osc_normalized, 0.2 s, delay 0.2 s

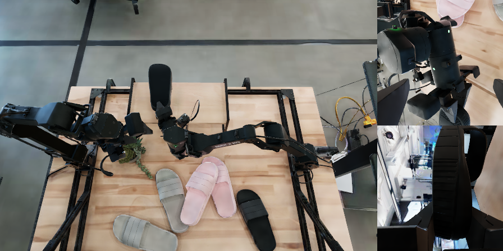R 154 125 244, 92 40 -1, 1 -5 -100, 19. L -5 163 335, 20 -68 -71, -7 71 -70, 79. Camera -303 15 1047, 43 0 -90, 0 -100 0

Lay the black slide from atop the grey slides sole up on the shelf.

[-0.002, -0.002, -0.002, -0.006, -0.001, 0.000, 1.00, 0.000, 0.000, 0.000, 0.000, 0.000, 0.000, -1.00]
